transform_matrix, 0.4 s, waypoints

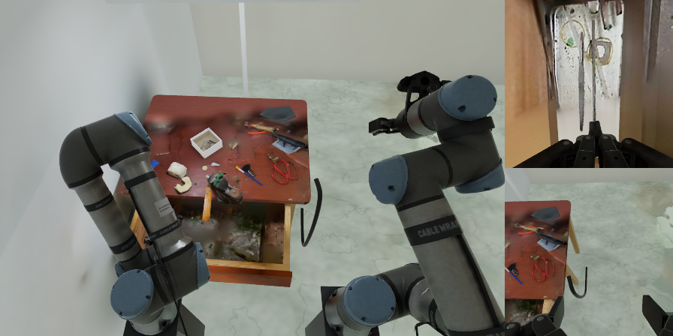R 374 -368 439, 50 0 -87, -2 -100 -2, 88. L 248 380 -148, -4 28 -96, -3 -96 -28, 3. Camera -171 -31 1068, 56 3 -83, 3 -100 -2
right matrix: 0.867 -0.025 0.498 0.374 -0.030 -1.000 0.004 -0.368 0.498 -0.018 -0.867 0.439; gripper: 0.088
left matrix: 0.999 -0.033 -0.039 0.248 -0.021 -0.960 0.281 0.380 -0.047 -0.279 -0.959 -0.148; gripper: 0.003

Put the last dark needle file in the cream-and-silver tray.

left matrix: 0.999 -0.033 -0.039 0.248 -0.021 -0.960 0.280 0.380 -0.047 -0.279 -0.959 -0.148; gripper: 0.022
